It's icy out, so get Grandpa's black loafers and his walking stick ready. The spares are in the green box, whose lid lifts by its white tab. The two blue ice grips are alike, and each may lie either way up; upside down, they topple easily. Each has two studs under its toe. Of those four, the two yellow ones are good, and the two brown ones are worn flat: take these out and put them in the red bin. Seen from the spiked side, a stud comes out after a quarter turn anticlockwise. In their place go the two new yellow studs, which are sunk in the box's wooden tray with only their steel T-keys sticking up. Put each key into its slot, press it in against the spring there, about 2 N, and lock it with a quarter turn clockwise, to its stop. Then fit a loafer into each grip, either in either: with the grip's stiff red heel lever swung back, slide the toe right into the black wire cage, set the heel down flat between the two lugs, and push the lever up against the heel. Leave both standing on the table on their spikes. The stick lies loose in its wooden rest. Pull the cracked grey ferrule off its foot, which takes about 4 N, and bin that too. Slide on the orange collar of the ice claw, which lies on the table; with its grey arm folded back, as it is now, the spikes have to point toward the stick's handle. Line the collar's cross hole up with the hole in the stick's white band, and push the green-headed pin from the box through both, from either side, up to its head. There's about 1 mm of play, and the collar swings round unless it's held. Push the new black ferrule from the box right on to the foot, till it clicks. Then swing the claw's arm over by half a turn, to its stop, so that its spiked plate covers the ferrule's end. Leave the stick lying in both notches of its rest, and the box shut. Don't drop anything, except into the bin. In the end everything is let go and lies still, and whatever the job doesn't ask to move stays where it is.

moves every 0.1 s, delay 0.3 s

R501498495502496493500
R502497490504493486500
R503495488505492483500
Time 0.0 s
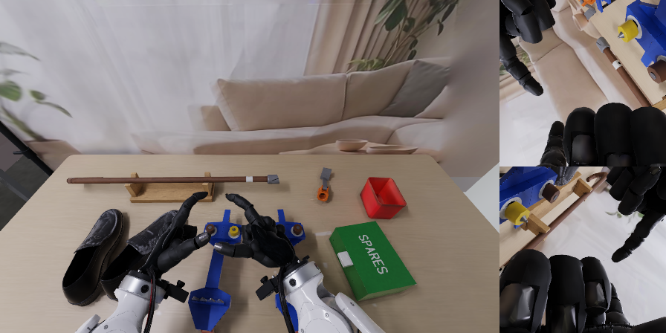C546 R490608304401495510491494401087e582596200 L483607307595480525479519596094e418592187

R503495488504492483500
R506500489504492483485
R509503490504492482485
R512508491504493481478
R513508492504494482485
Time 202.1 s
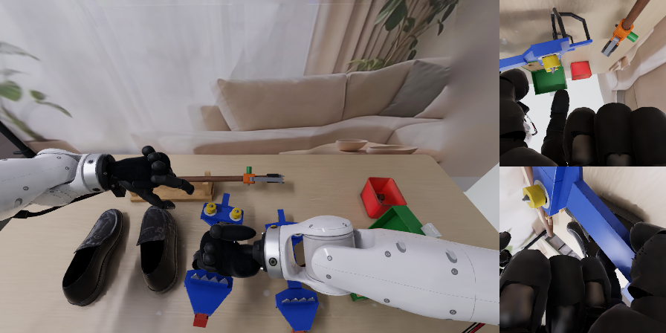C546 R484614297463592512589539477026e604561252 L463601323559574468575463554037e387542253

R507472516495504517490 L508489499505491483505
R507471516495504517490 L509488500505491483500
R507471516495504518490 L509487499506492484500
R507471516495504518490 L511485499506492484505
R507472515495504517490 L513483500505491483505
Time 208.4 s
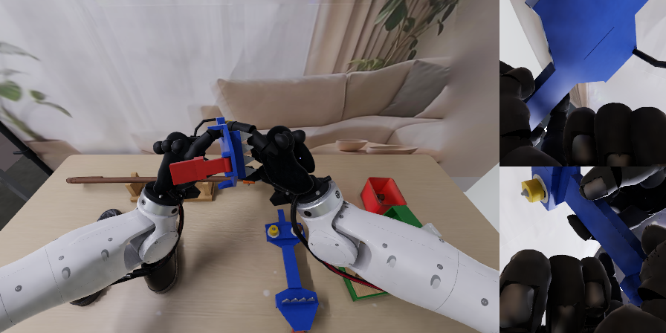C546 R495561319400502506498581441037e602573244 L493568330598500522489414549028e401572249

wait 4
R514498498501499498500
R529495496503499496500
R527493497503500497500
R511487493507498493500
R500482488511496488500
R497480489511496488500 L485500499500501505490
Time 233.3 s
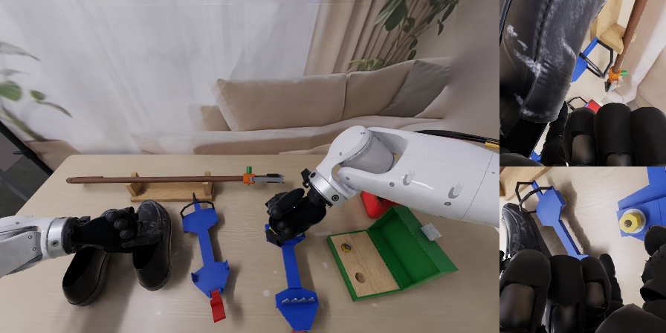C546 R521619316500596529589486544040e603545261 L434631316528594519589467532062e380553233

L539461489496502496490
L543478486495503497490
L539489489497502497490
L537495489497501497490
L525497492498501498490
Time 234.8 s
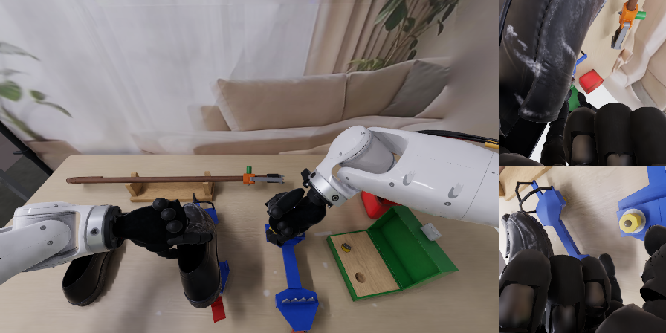C546 R521619316500596529589486544040e603545261 L472614304536593501588465534062e379551233

L500508504
L501507502502500500490
L501505502
L501505502
L500505502501500500490
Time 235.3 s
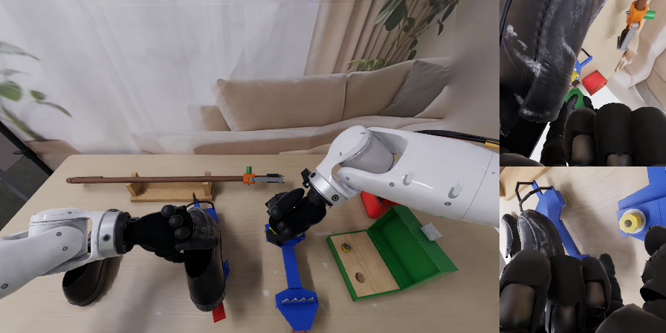C546 R521619316500596529589486544040e603545261 L473618304536593503588465533062e380554233

L500505502
L501502501
L502499502
L502497501
L501497501
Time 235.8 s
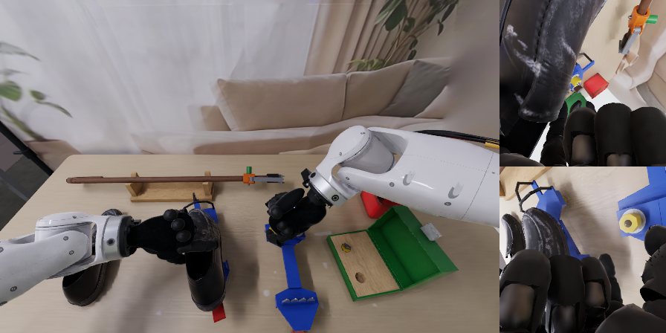C546 R521619316500596529589486544040e603545261 L473622305535593503588466533062e381556234

L501497501
L501497501
L501497501
L501498501
L500498501
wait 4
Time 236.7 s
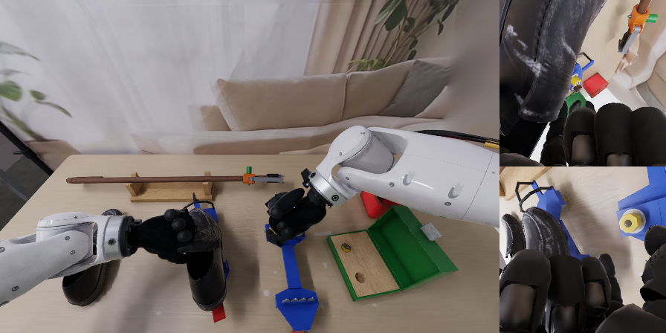C546 R521619316500596529589486544040e604546259 L473621305536593504588465533062e381556234

R492500487503501503500 L500502502501499500490
R485500473506503506500 L500505504
R481500463506503508500 L500508503
R486499473504501506500 L500506502
R486499474503501505500 L500506502499500499490
R483499471504502505500 L500507503
R480500463504502505500 L499509503
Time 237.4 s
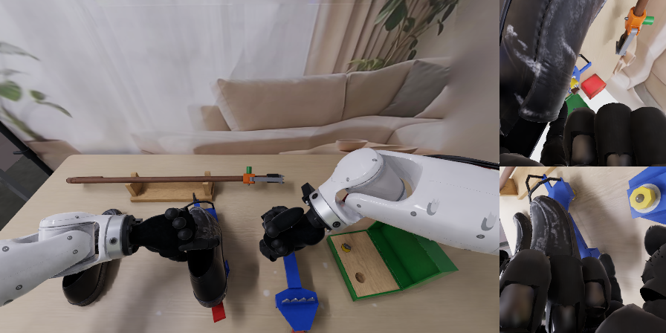C546 R516619306495593537592490539040e609548253 L473622306536593505587464533062e382557235

R486499474503501504500 L499507502
R486498474503501505500 L499505503
R485499471505502505500 L499505504
R481500462504502506500 L499505505
R486500472502501504500 L499504503
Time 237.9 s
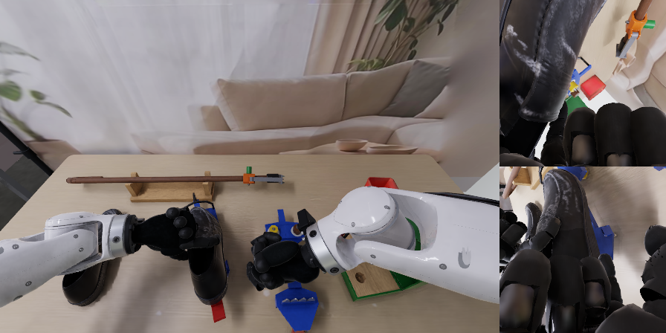C546 R509619294490589545594494533040e613551246 L473624308537593504587464533062e383558236

R488507474503501504500 L499503503
R486513473505503505500 L498503505
R484518464503502506500 L498503506
R488511475501501504500 L499502504
R487516482501501503500 L499502504
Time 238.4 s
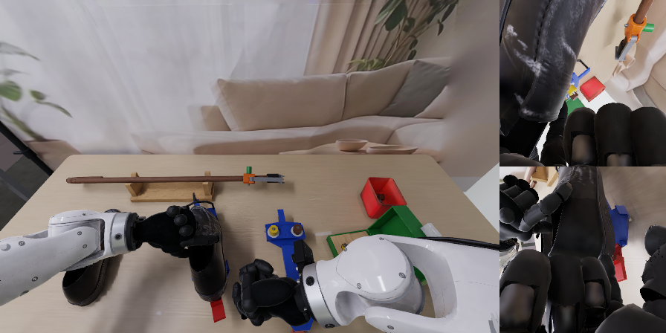C546 R502621281485583554596499529040e615555241 L472625310537593504587463533062e384559237

R484520487503501503500 L498502505
R485525484501501503500 L498502506501499501490
R490518489 L499502504
R489511494 L500502502
R486504499
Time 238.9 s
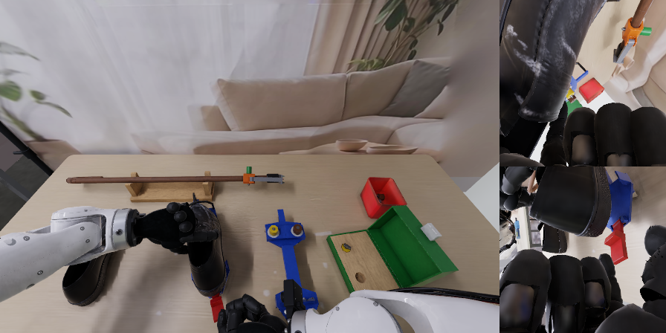C546 R495629273481579558596503527040e612561240 L471626312537593505587464533062e385560238

R486502500
R489501501e492510501
R491501501e494509500
R491500500
R492500501
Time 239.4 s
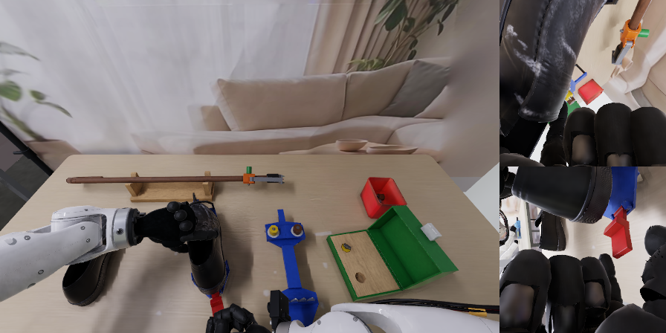C546 R489633271481579558596504527040e608567242 L471626313537593505587464534062e385560238

R492501501
R493501501
R496500500
hold
hold
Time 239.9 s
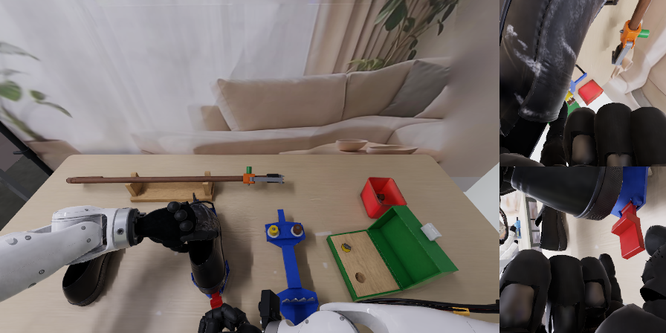C546 R485633272480579558596504527040e605570243 L471626313536593506587464534062e385560238

hold
R498506504
R497511507
R498512508
R499509506
R499507505501500501500
R498505503
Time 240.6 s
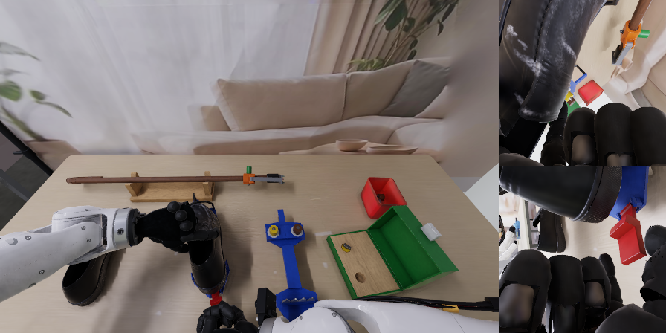C546 R484636274481579558596504526040e603571244 L471626313536593505587464534062e385560238

R498506502
R498506502
R498507503
R498505502
R499502500500499500460
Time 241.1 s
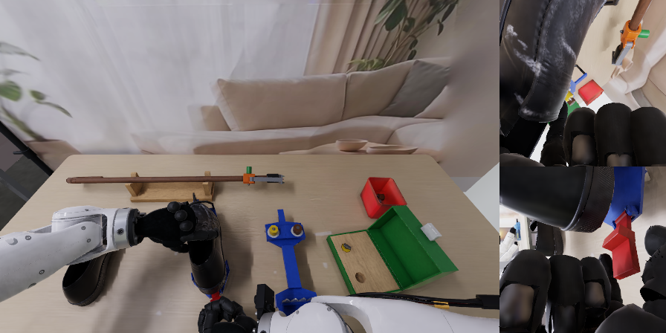C546 R484639276480579559596505526040e602572244 L471626313536593505587464534062e385560238

R499501499500499500460
R499500499500500500481
R499500499500500500481
R499500499500500500481
hold
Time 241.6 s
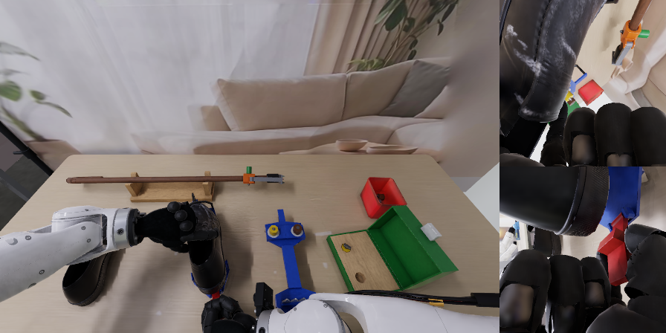C546 R484641277480579558596504527022e601573245 L471626313536593505587464534062e385560239

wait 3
L498500504
L497501508
L496501511501500500490
L496500511
L496500511
L497499510501501500490
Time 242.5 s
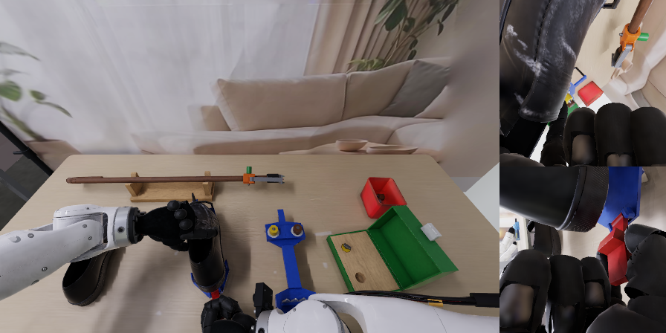C546 R484641277480579559596504526022e601573245 L470627315536593506587464534062e386561240

L499499506
L499499505
L498499506
L498498506
L498498507
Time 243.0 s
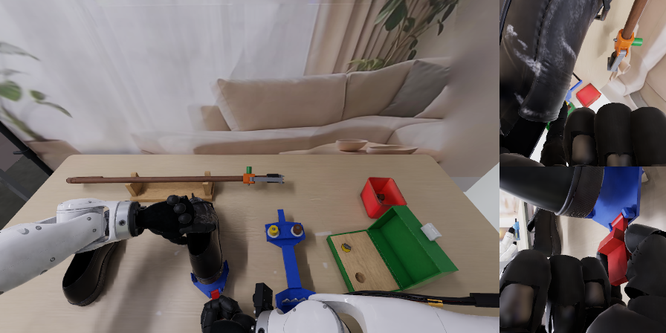C546 R484641277480579559596504526022e601573245 L469628319536593506587464533062e387562242

L497498509
L496498509
R500501498 L496498507
R500501497 L496498506
R500501497 L496498506
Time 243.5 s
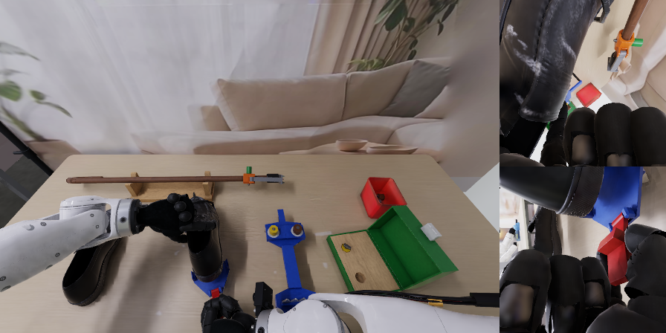C546 R484640278481578559596504526022e601573245 L469628320537593505587464532062e388562243

R500501497 L496498506
R500501497 L496498506
R500501497 L496498506
R500501497 L496498506
R500501497 L496498506
R500501497 L497500504505498502490
R500501497 L498503503509498503490
R500502496 L498504502507498502490
R500502496 L498504501506498502490
R500502496 L497505500507499503490
R500501496 L496505499505499503490
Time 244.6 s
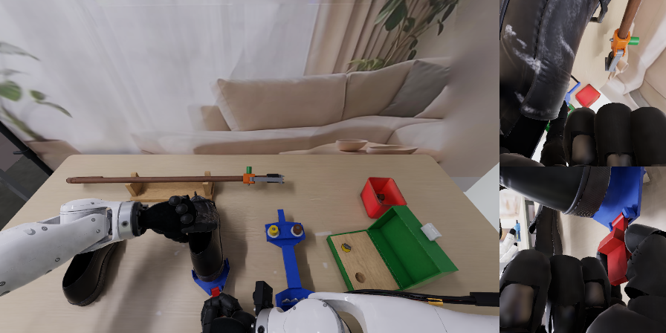C546 R484640278481578559597504526022e601573245 L470629320535593512588463530062e388562242

R500501496 L496506500504499503490
R500501496 L496508500504499502490
R500501496 L496509501503498502490
R500501496 L495510501
R500501496 L500500500500500500490
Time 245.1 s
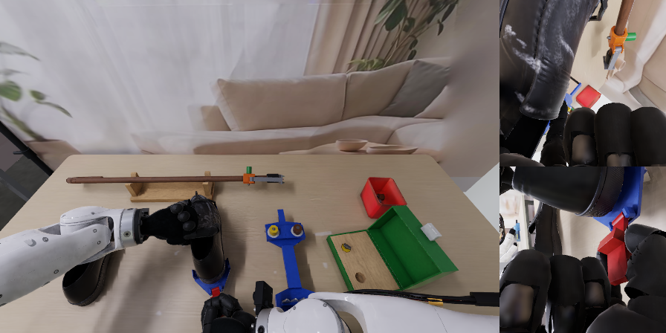C546 R484640278481578559596504526022e601573245 L470630319533592520589462526062e387563241

R500501496 L500500500
R500501496
R500501497
R499501497
R500500498500500500505 L498501501
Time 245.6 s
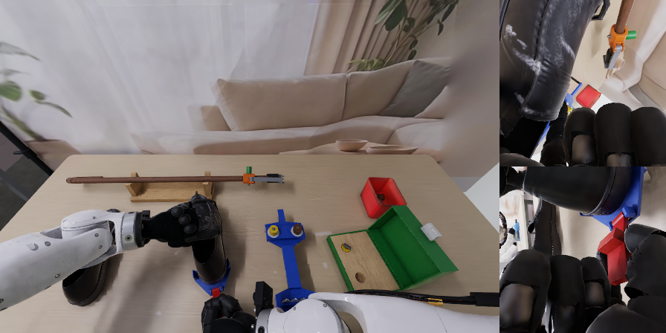C546 R484640278481578559596504526022e601573245 L471631319533592522589462526062e388563240

L498502501
R500500499500500500514 L498502501
R500500499500500500510 L497503500
R501499497500500500515 L497503500
R503499498501501500511 L497504499
R507498489501501499505 L497505499499499502490
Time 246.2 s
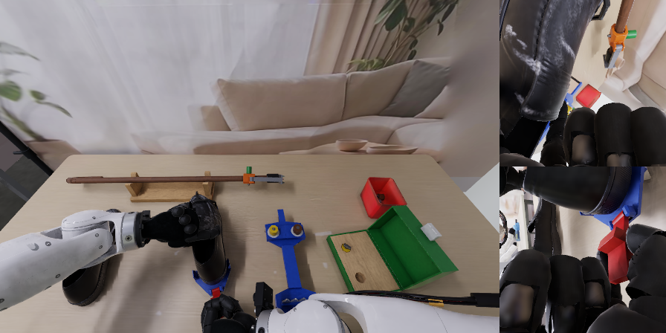C546 R484640277481578559596504526026e601573245 L471631319534592522589461525062e388563240

R509497483 L497505499
R509497482 L497505498
R508499487501499499462 L496505498
R506500490501499498462 L496506498
R505501493501499498491 L496506498
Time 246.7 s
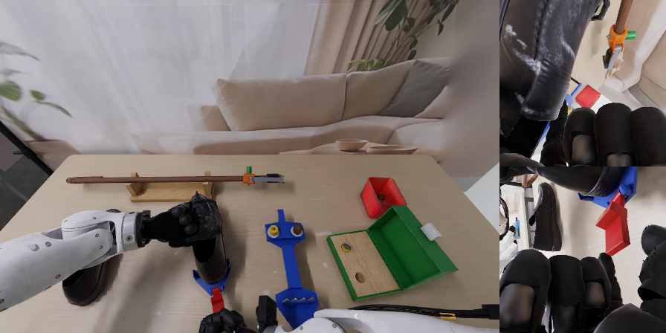C546 R485639269480578559596504527037e604572242 L471631319533592523589461526062e388563240

R504500495 L496506497
R505501497501499499500 L496506497
R504501497501499499500 L496506497
R504501497501499498500 L496506497
R504500497 L496506497
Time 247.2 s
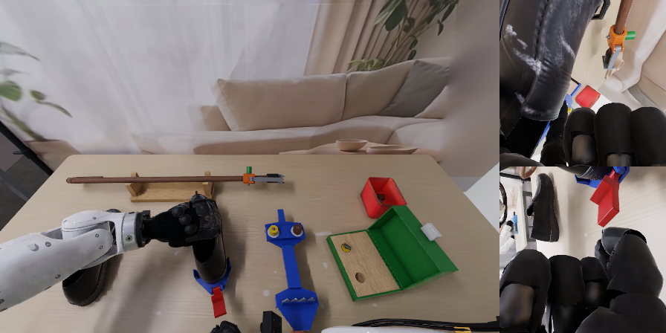C546 R487639264480578559596503529000e605571241 L471631319533592523589461526062e388563240

R504500500 L496506497
R503501503 L496506497
R502501504 L496506497
R502501504 L496506497
R502501504 L496506497
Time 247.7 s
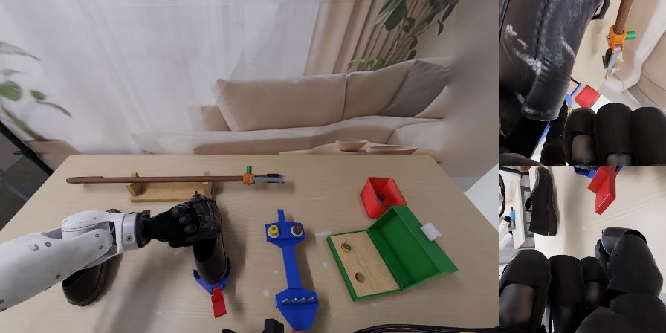C546 R488639261480579558595501531000e606571240 L471631319533592523589461526062e388563240

R502501504 L496506497
R502501504 L496506497
R502501503 L496506497
R501501503 L496506497
R501500502 L496506497
L496506497
L496506497
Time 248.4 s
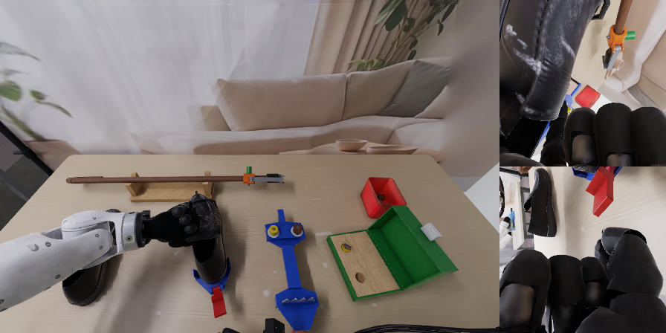C546 R488639262480579559595501531000e606571240 L471631319533592523589461526062e388563240

L496506497
L496506497
R497507508 L495508497
R495515515 L495510496
R495517519 L494512495498499503490
R496514518501501499500 L494514495498499503490
R496501514500501499500 L494513495498499503490
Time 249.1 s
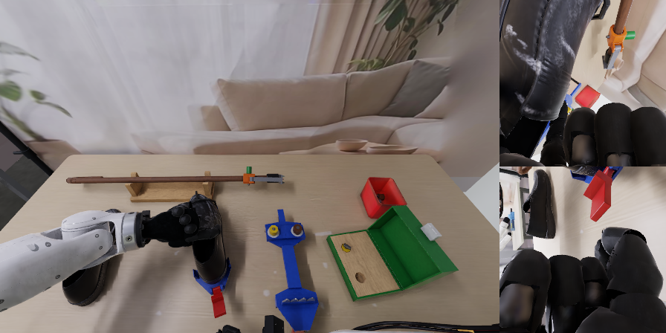C546 R488641264480578559595501531000e606571240 L471631319534591523588461526062e388563240

R496491510 L494513495497499503490
R495485510499500500500 L494513495497499503490
R494483512499500501500 L494513495497499503490
R494483513499500501500 L494513495498500503490
R494484513498500500500 L494513494498500503490
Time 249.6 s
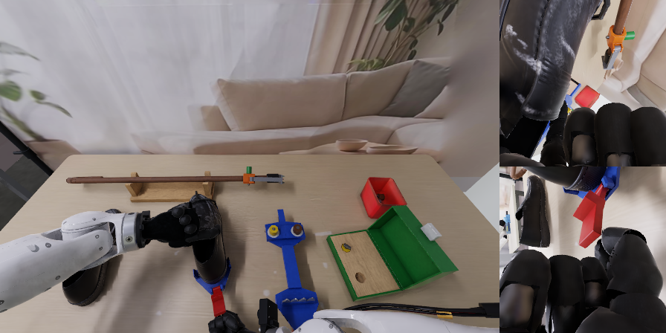C546 R487643270483579558595499530000e603572244 L471631319533591523588461526062e388563240

R493485515 L494513494498500503490
R492486516499500500500 L494513494497499503490
R494490510 L494513494497499503490
R495492509 L494513494497500503490
R495494509499499501500 L494513494497500503490
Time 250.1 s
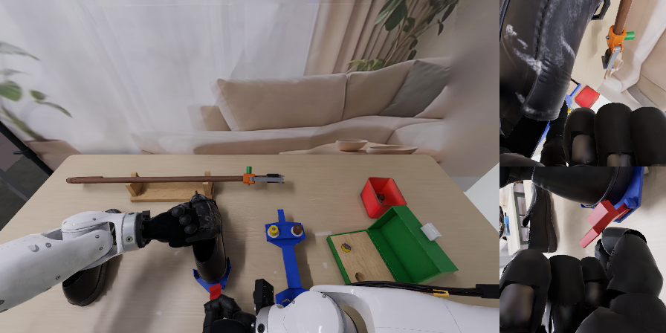C546 R485637276483582555595499530000e602570247 L471631319533591523588461526062e388563240

R494494510 L493513494498500503490
R495494510 L494513494498499503490
R496496508 L494513494498499503490
R496496509 L494513494497500503490
R495497510 L494513494497500503490
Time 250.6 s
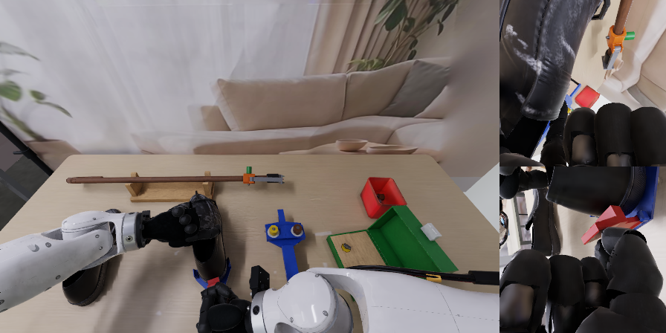C546 R483635280483583553595500531000e600570249 L471631319533591524588461526062e388563240

R496497508 L494513494497500503490
R498497507 L495513493497500502490
R499497506 L495513492497500502490
R499497506 L495513492497500503490
R499497506 L496513492497500503490
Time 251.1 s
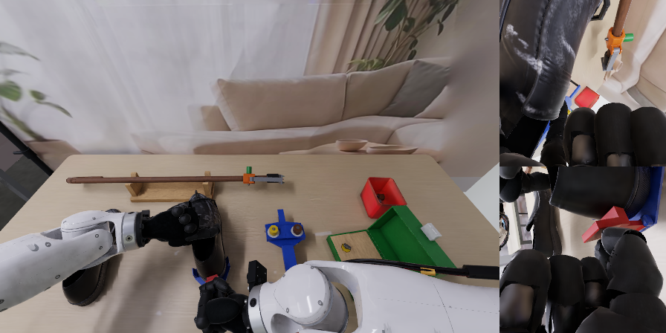C546 R482635282483583553595500531000e599570250 L471631320533591524588461526062e388563240

R499497506 L496513492497500502490
R499497506 L495513492497500502490
R499497506 L495513492497500502490
R499497506 L496513492497500503490
R502494495 L496512493498500502490
R505492484500500500500 L496510494
R503495484 L496510494498500502490
R502493486 L496510494498500502490
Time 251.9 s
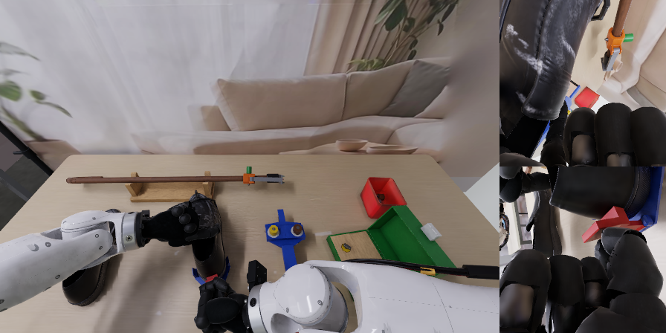C546 R483634282483583554595500530000e600569250 L471631320533591524588461527062e388563240

R504489488 L496509495
R503487488 L496509495
R502489491 L496508495
R501491493 L496508495
R501493494 L496508495
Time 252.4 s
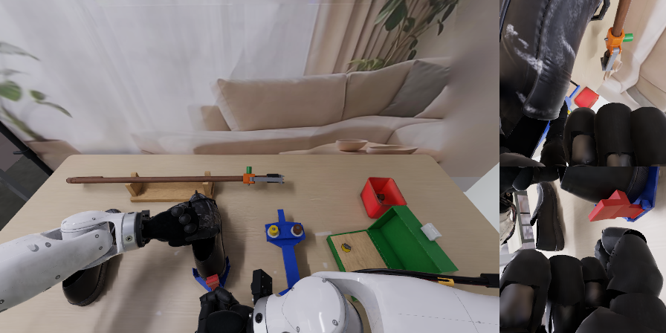C546 R485629276483583553595500531000e603568248 L471631320533591524588461527062e388563240

R501495496 L496508495
R500498498 L497507496
L497505497499500501490
L497504498500500501514
L498503499500500501511
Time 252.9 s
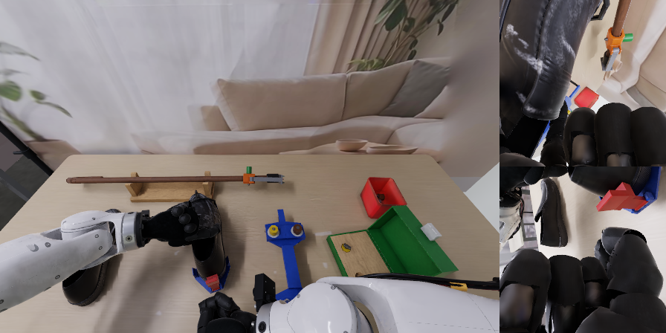C546 R485626273483583553595500531000e605567247 L471631320533591524588461527062e388563240

L498502500500500500528
L498500501500499500519
L499500501500500500508
hold
hold
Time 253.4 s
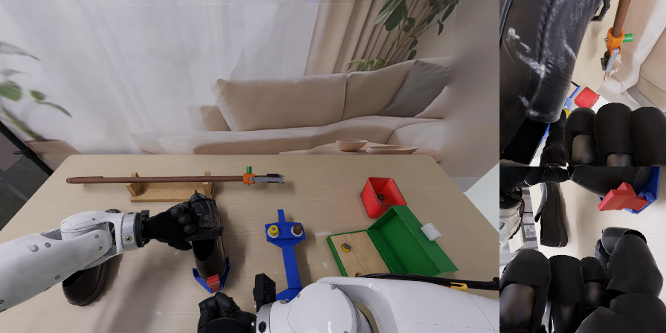C546 R485626273483583553595500531000e605567247 L470631320533591525588461527084e388563240

hold
hold
R506499505497507502500 L497493498
R511497510494515504500 L495487496
R515497513493518505500 L493482496
R514497512492517505500 L494482496
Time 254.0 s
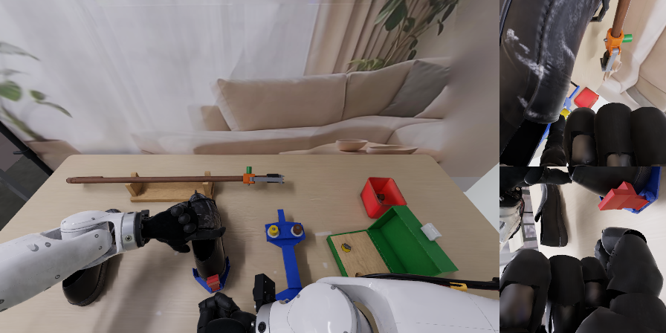C546 R485626274484584552596501528000e605567245 L470631320533591524588461526085e387562240

R515498514492517504514 L493482496
R516498515493517504506 L493483496
R518498517493518505500 L491484496500500501500
R520499518493518505500 L490484497501500502500
R521500519493517505507 L486484499502500503500
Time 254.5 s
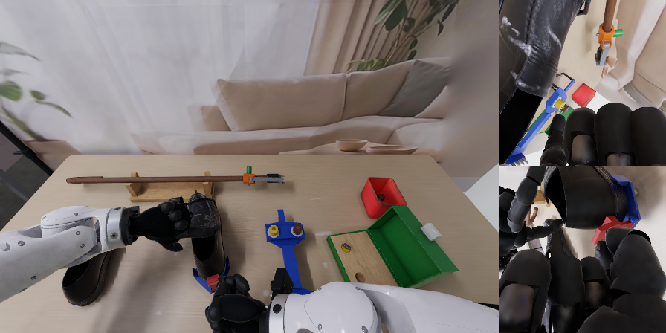C546 R493625281492590544599511495006e609567239 L467622318533591524588461526085e383557236

R522500519493517504508 L484484499502500504500
R523500521493518504508 L481486499502501504500
R523500521493518504506 L481488500502501505500
R523501521493517504507 L480490501502501505500
R523501522493517504506 L480489501502501505500
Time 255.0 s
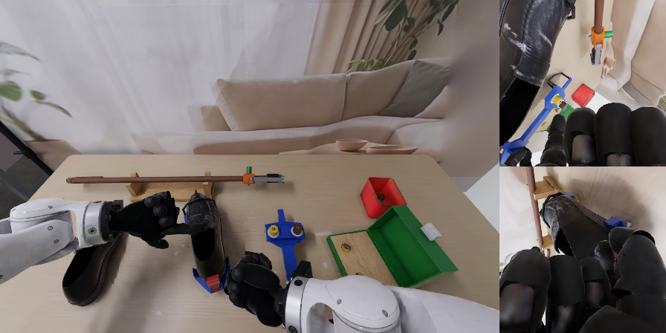C546 R502624289495594534593517466008e612566235 L461616317529592526590465525085e379552233

R523501522493518504507 L479489501502501506500
R523500522493518504506 L480489501503501506500
R524500521493518504508 L481489501503501505500
R524500522493518504506 L480489500502501505500
R523501522493518504507 L480489501502501505500
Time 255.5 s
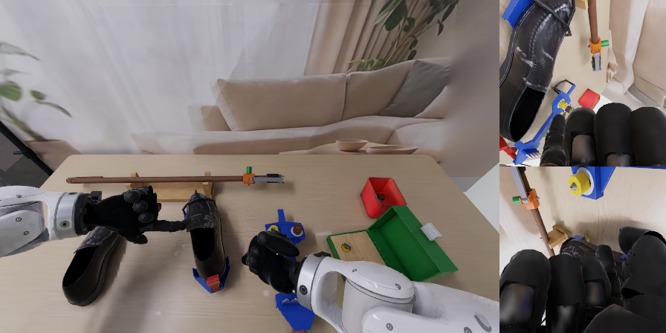C546 R514625299496598520574517435019e613565233 L450610317519594529594474522085e376546229

R523500522493518504505 L480489501502501505500
R522500521493517505507 L480489501502501505500
R521499521493517505506 L479489501503501505500
R520500519493518504500e495508499 L479489502503501505500
R518499518493518504500e494509501 L479490502502501506500
